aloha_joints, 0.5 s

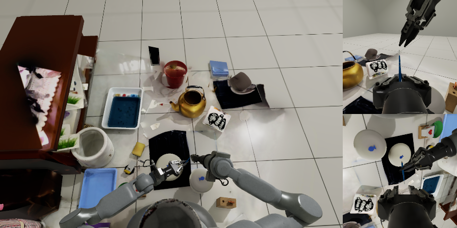R joints -19 27 -19 132 -43 20 -70, 407 -136 421, 42 28 -86, 6 94 33, 29. L joints 43 -51 29 -106 -32 12 4, 408 -108 329, 47 -81 -35, -87 -50 0, 7. Camera 66 -1 1542, 48 -2 -88, -4 -100 0
[0.756, -0.886, 0.506, -1.857, -0.556, 0.210, 0.064, 0.07, -0.331, 0.469, -0.335, 2.299, -0.744, 0.352, -1.220, 0.30]

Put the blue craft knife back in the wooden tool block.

[0.754, -0.887, 0.506, -1.859, -0.556, 0.210, 0.063, 0.00, -0.304, 0.480, -0.368, 2.328, -0.750, 0.358, -1.255, 0.31]
